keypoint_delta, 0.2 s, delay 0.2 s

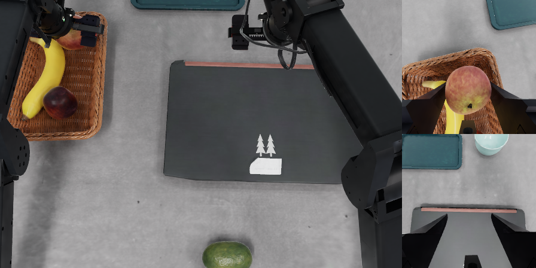R 142 711 529, 0 89 46, 100 0 1, 84. L -254 775 584, 9 92 39, 98 -1 -20, 68. Camera 848, 1 91 42, 100 -1 0

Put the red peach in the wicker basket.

R496503499497501498506500499 L500526503493500506501497503
